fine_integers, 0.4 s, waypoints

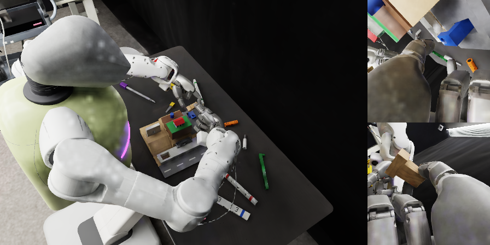R 462 -19 214, -31 92 24, -41 -36 84, 20, tips -39 -79 198, -37 -105 197, -20 -74 103, 1 -77 96, 20 -84 87. L 497 73 89, -20 -68 -70, 98 -15 -13, 33, tips -46 72 200, -44 113 200, -20 74 102, 0 76 96, 18 82 86. Camera 68 -598 1023, 30 52 -80, 86 -50 0
46246,-1868,21386,-7554,16804,23479,1973,-3933,-7894,19753,-3691,-10512,19665,-1974,-7428,10292,89,-7709,9629,2016,-8400,8661,49748,7310,8862,19150,17298,-9199,3320,-4641,7178,19996,-4380,11325,19983,-1961,7377,10170,18,7578,9629,1762,8189,8621

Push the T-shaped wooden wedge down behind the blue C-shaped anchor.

48390,-881,23553,-3636,14830,25793,0,-3929,-7892,19754,-3691,-10514,19666,-1975,-7429,10291,89,-7709,9629,2016,-8400,8661,49737,7300,8852,19131,17307,-9178,3521,-4616,7234,19978,-4349,11246,19956,-1961,7375,10171,18,7578,9629,1761,8190,8620
